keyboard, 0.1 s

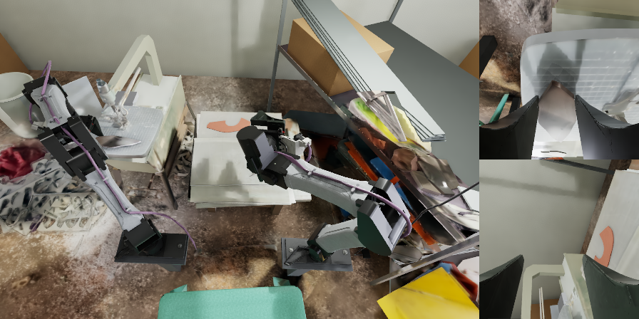R 90 636 512, 33 20 92, 18 95 -27, 70. L -492 762 522, 0 100 -1, 3 1 100, 41. Camera 879, 2 86 51, 100 -2 0

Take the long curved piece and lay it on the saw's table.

L> x41
